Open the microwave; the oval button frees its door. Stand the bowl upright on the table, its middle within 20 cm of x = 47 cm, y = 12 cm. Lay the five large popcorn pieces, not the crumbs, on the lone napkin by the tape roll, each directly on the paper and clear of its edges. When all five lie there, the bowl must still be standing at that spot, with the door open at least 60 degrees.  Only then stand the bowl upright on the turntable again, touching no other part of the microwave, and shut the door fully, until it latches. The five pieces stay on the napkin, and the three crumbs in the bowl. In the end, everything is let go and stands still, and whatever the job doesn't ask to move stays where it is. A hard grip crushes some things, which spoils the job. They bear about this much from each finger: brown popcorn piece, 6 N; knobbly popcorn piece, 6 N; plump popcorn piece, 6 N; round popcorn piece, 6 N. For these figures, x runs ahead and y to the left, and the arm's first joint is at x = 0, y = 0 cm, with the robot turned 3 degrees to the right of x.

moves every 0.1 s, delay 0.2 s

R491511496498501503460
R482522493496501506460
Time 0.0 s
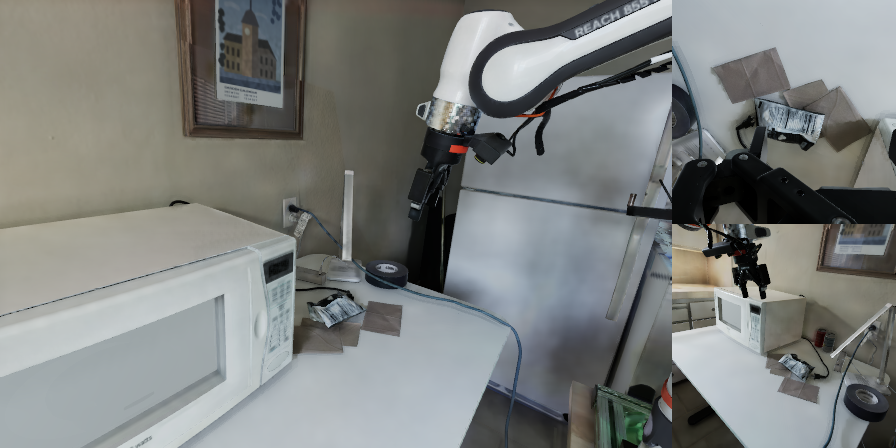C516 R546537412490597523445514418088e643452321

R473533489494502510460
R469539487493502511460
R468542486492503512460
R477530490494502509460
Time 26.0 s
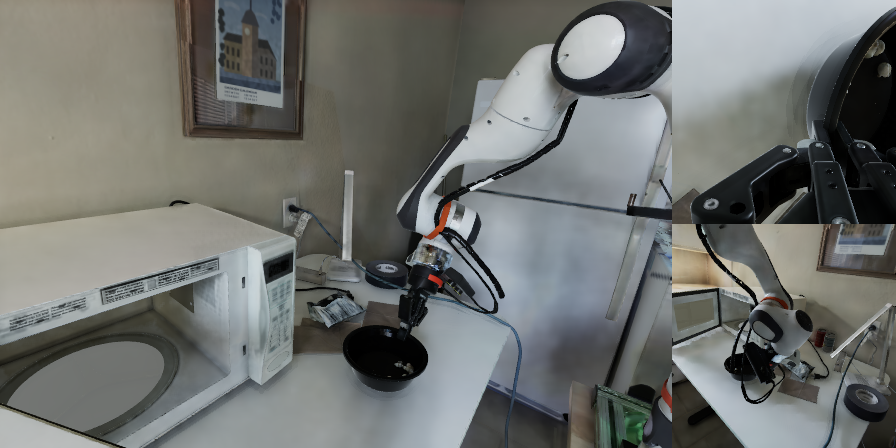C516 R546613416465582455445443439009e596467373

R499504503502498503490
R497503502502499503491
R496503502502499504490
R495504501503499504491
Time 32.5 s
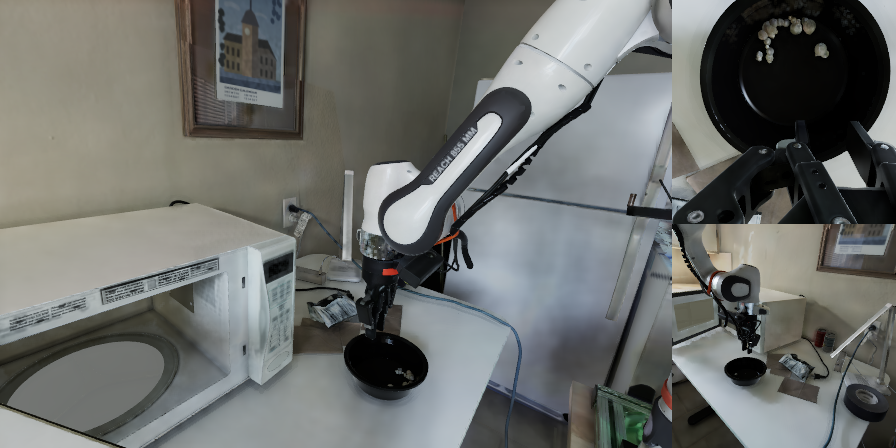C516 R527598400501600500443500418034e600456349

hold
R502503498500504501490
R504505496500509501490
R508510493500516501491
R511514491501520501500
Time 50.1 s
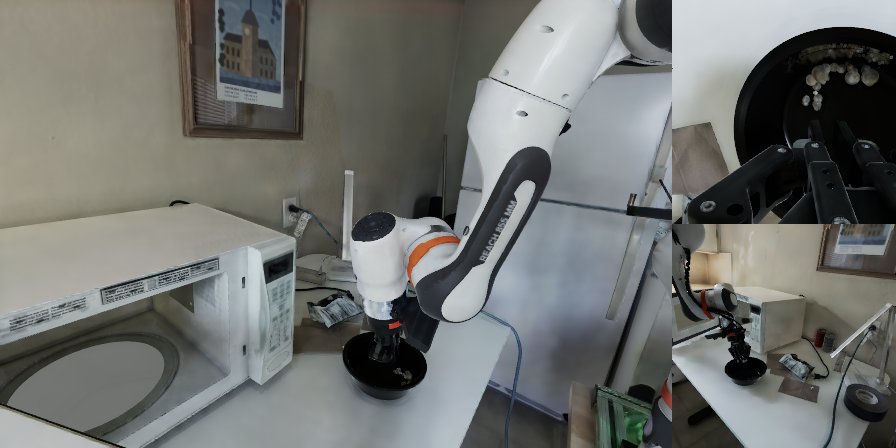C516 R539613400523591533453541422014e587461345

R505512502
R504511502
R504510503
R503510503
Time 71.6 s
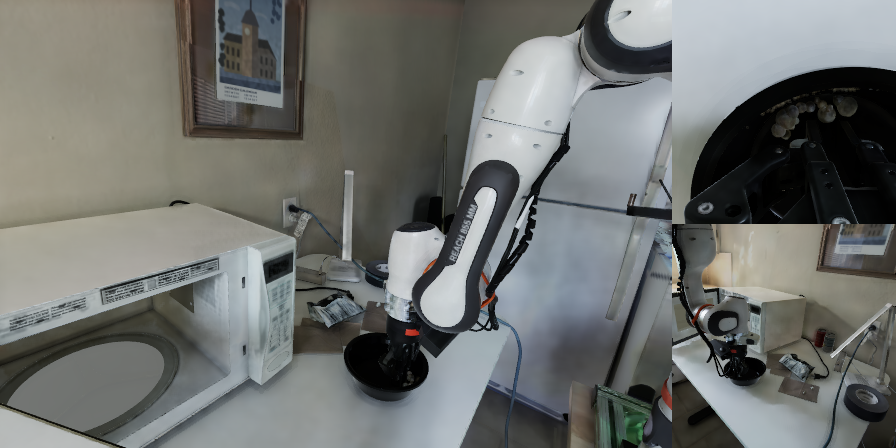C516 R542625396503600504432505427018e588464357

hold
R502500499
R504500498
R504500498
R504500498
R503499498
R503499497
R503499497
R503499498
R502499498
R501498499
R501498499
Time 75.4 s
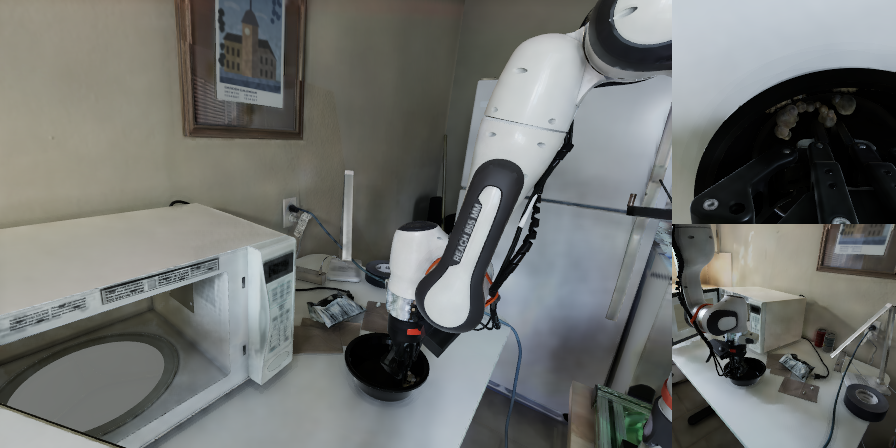C516 R542623396503600505432505427010e590462355

R499445497
R501457496
R503472496
R505487496
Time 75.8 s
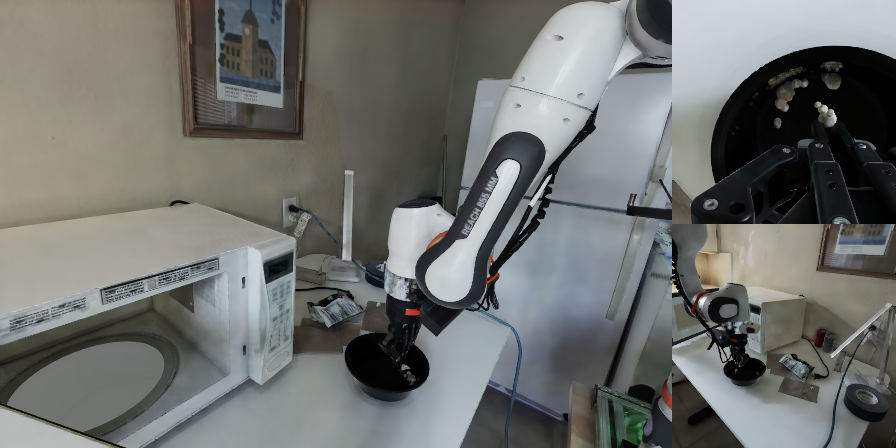C516 R540610396502600505432505427010e598457351

R506497496
R505500497
R503500498
hold
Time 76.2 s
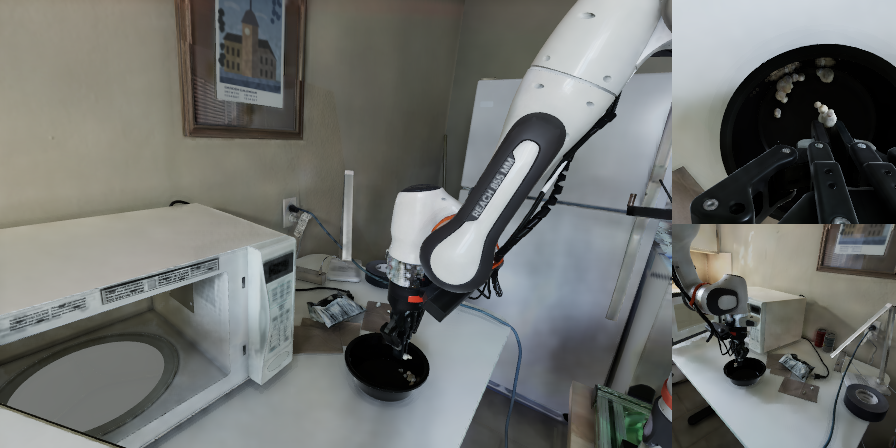C516 R541607395502600505432505427010e602455349

hold
R499498501
R498498501
R498498502
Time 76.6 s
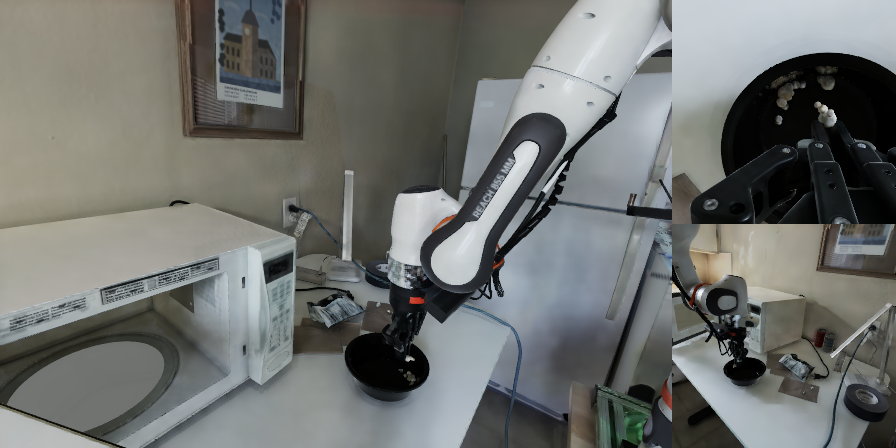C516 R542607395503600504432505427010e602455349

R498499501
hold
hold
hold
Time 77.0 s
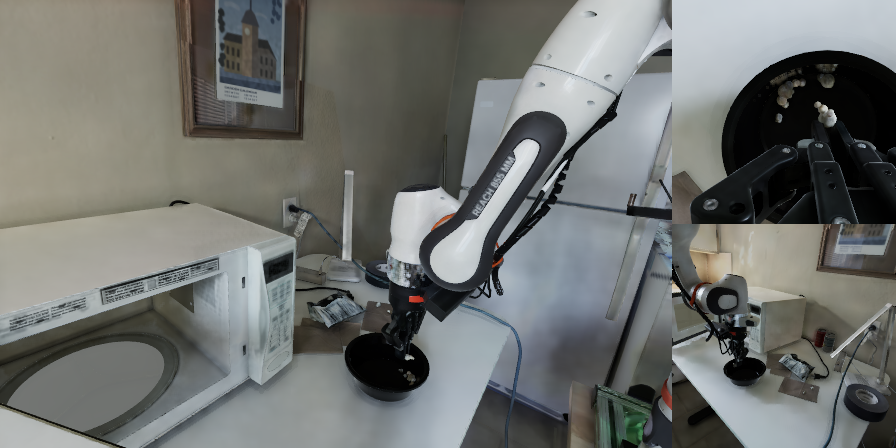C516 R541607395503600504432505427010e603455349

hold
R498500515500498500500
R497500530500496500500
R497501544499494500500
R497504553499493499500
R497507556499493499500
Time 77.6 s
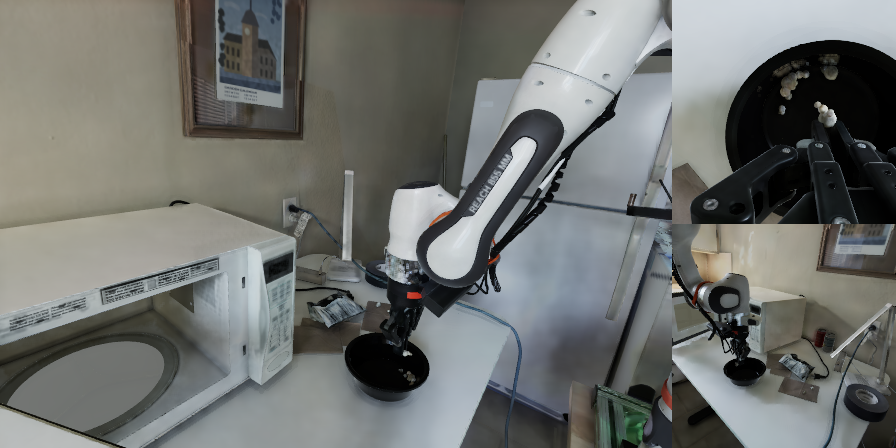C516 R540605400503600505434506426010e602455350

R496510541499495499500
R495511539498494500500
R494512540498494500500
R494511546498493500500
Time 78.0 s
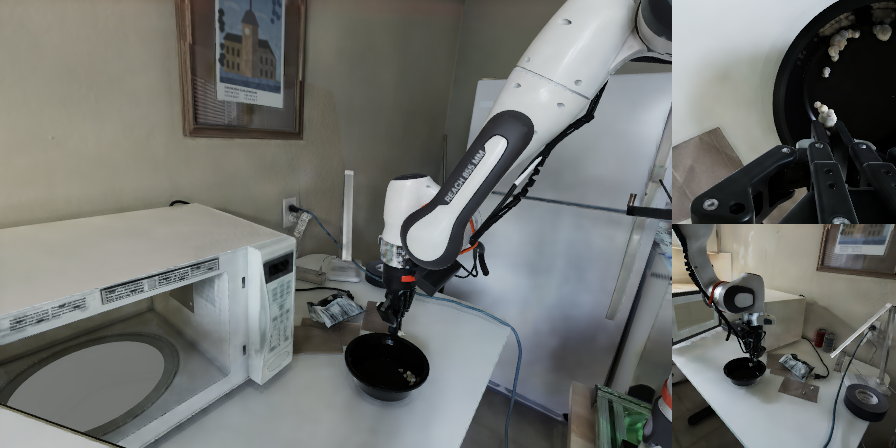C516 R540604414504600506437507422010e599457354

R495510538498494500500
R494512540498494500500
R493514541498494501500
R492515546498493501500
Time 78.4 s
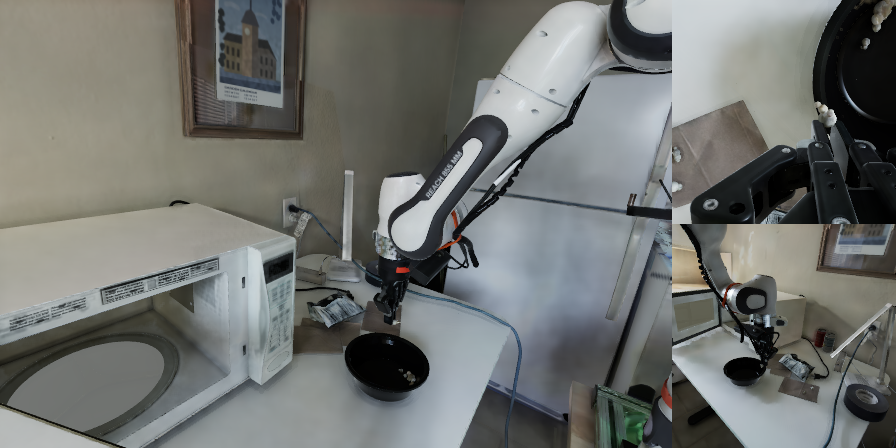C516 R539604425504600506441507419010e596460359

R493515537498494501500
R493516538498494501500
R492518540498494501500
R491518545497493501500
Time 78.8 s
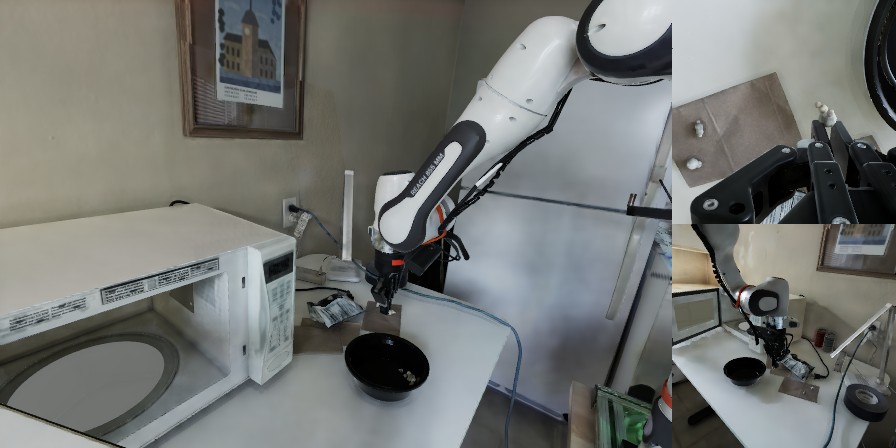C516 R538605437504600507446508416010e592464364

R492517536497494501500
R492518539497494501500
R491519541498493502500
R490520546498493502500
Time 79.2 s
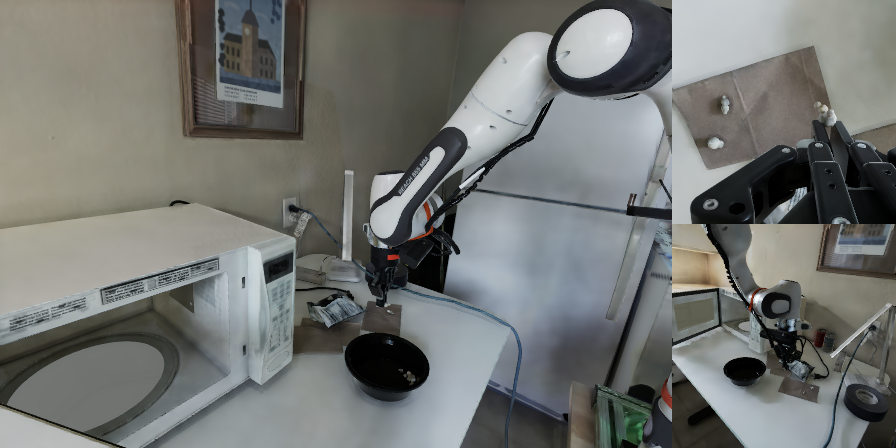C516 R537607448505600506450508414010e590469370

R492519536498494502500
R492528535497495502500
R492536533497494502500
R492534526497495502500
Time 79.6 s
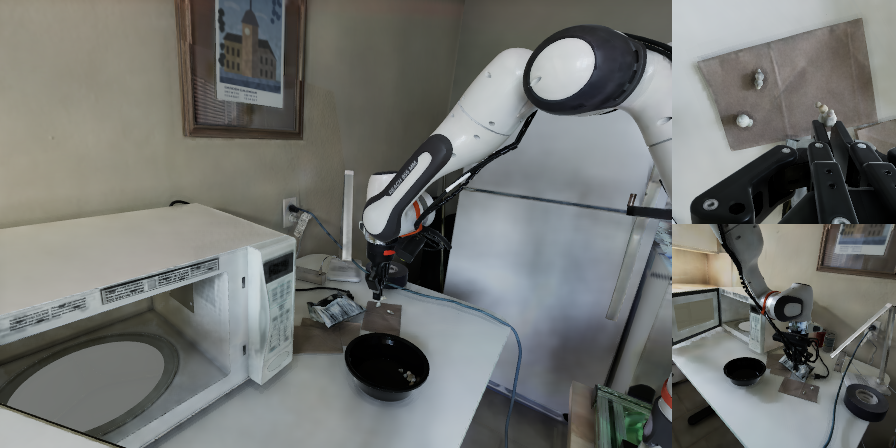C516 R536609459504600507454508411010e587474376

R493539519497496502500
R493542512498497502500
R493537507498498503500
R494531504498498503500
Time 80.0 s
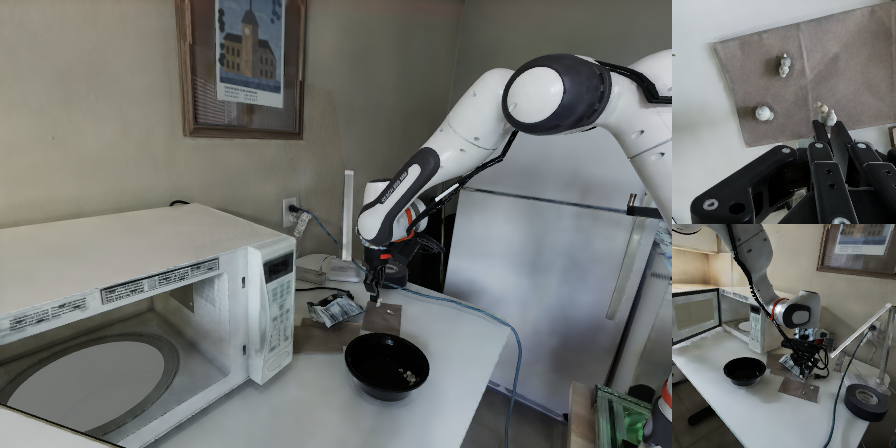C516 R535616465505600506457508410010e585481381

R494523504499499504500
R495518505499499504500
R495514504499499504509
R496513504499499504509
